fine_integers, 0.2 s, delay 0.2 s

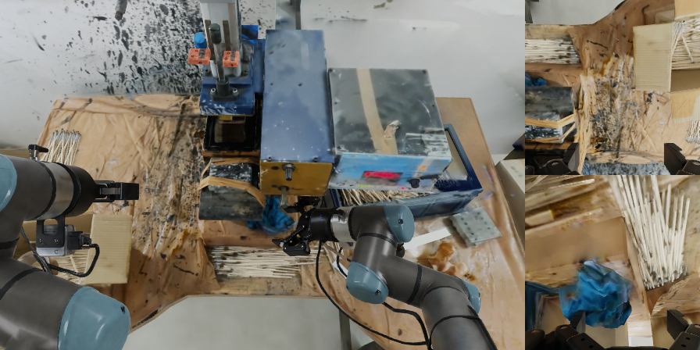R 440 -26 127, 22 75 -62, -96 29 0, 87. L 378 290 405, 46 0 -89, -2 100 -1, 88. Camera 81 -5 975, 51 3 -86, 4 -100 -1
44039,-2582,12725,-13956,18749,6735,8734,37769,28983,40457,-350,26587,-90,8760

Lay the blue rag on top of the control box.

46806,-82,8834,-14052,18545,6818,8735,37771,28982,40459,-350,26587,-90,8760
